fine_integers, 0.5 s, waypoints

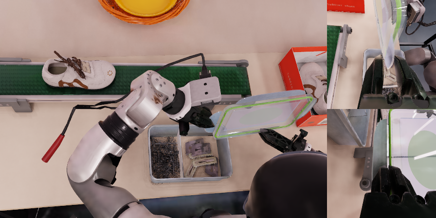R 260 -140 123, 59 80 -10, 14 2 99, 2. L 262 6 194, -10 -78 -62, -99 2 14, 14. Camera -3 195 852, 40 -13 -91, -4 -99 12
26021,-13990,12305,7495,19661,18314,186,26220,584,19384,16841,-15992,6660,1403

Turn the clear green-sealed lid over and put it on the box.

25993,-13855,12280,7517,19643,18364,0,26195,489,19184,16842,-15992,6661,0
